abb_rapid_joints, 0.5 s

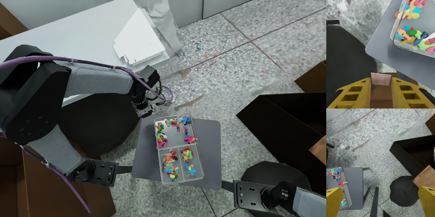R joints -12 77 98 -83 -5 -11, 278 -355 316, 49 -2 -87, 0 -100 2, 93. L joints -30 112 59 -36 0 27, 272 153 -33, 1 0 -100, -84 -55 0, 22. Camera 51 0 561, 37 11 -92, 13 -99 -7
T_ROB_R: MoveAbsJ [-12.1,76.9,98.4,-82.7,-5.0,-10.9], vmax, fine, tool0;
T_ROB_R: g_MoveTo 93.0;
T_ROB_L: MoveAbsJ [-30.2,112.3,58.5,-36.0,0.0,26.6], vmax, fine, tool0;
T_ROB_L: g_MoveTo 21.9;

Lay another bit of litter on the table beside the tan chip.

T_ROB_L: MoveAbsJ [-20.5,106.1,62.5,-46.8,-0.4,37.1], vmax, fine, tool0;
T_ROB_L: g_MoveTo 15.8;
